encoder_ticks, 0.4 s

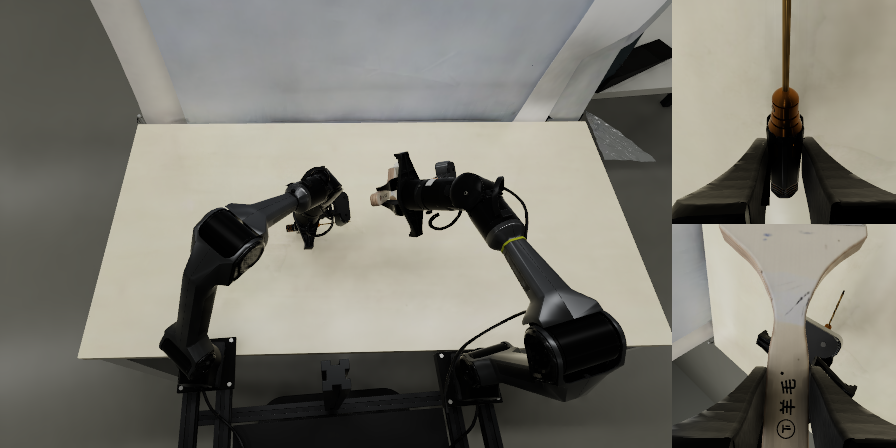R joints 15 79 -59 38 43 62, 312 -86 255, 41 55 -73, -76 -24 -60, 23. L joints -40 121 -85 15 67 37, 330 102 60, 6 25 -97, -98 -14 -10, 19. Camera -119 13 953, 46 0 -89, 4 -100 2
2214,2948,1371,2478,2539,2759,23,1592,3425,1085,2221,2805,2471,19

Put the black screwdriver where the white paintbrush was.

2136,2909,1424,2637,2566,2664,0,1563,3460,1019,2286,2791,2655,0
